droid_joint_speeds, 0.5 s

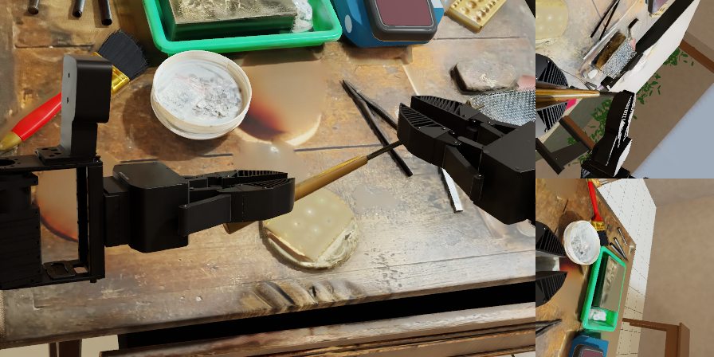R joints 59 -135 -54 -88 -105 7 18, 651 -94 193, 57 73 -38, 78 -63 -4, 14. L joints 77 126 63 -111 127 -8 -10, 550 11 156, 51 -85 -11, -62 -46 63, 14. Camera 129 51 730, 60 -4 -80, 21 -96 20

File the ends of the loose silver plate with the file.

[0.00, 0.00, 0.00, 0.00, 0.00, 0.00, 0.00, 0.91, 0.00, -0.21, -0.04, -0.17, -0.10, 0.00, -0.01, 1.00]
